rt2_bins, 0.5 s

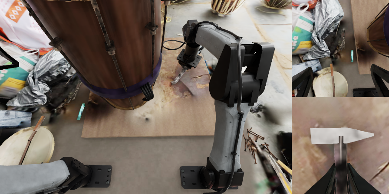R 512 -217 45, 19 -16 -97, -58 -81 2, 19. L 270 392 324, 46 1 -89, -1 -100 -2, 98. Camera 57 1 550, 46 0 -89, 1 -100 0

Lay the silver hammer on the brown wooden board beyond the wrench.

0 127 128 115 128 129 128 255 128 128 128 128 128 128 0
